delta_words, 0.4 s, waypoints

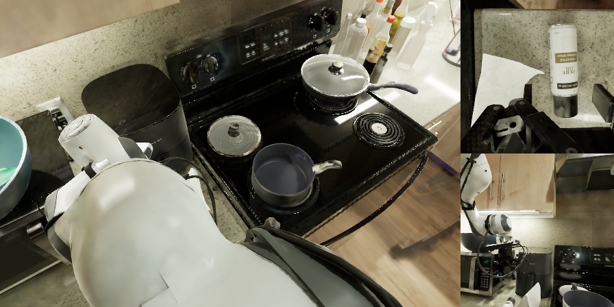R -174 708 329, 27 96 -3, -79 21 -58, 66. Camera 883, 0 80 60, 100 0 0

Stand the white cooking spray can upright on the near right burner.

R left 20 down 34 away 10 tipnear 6 ccw 2 tipright 1 close 1
